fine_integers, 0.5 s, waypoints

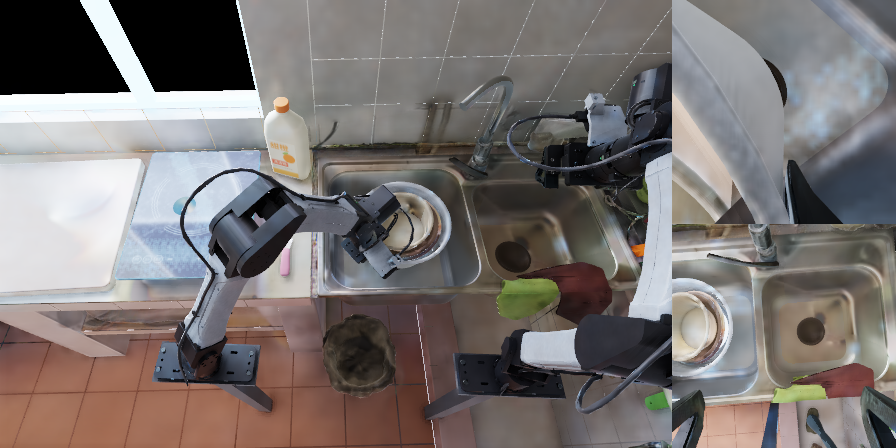R 276 -354 489, 48 0 -88, 1 -100 1, 98. L 298 -35 150, 21 -23 -95, -62 72 -31, 9. Camera -157 31 1011, 52 2 -85, 4 -100 -1
27569,-35365,48928,30415,100,7694,9820,29820,-3471,15000,-10459,28046,-4456,912

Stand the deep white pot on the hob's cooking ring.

27566,-35363,48931,30416,99,7695,9820,30999,-4908,16837,-10376,27549,-5540,0
